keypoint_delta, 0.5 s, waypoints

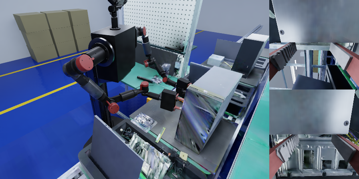R 328 618 723, 87 -3 -49, -1 -100 4, 65. L 443 626 853, 60 -6 -79, 2 100 -5, 66. Base. Camera 857, 0 56 83, 100 0 0

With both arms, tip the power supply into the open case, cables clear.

R519500484502496502502504502 L520500485500496500500504500
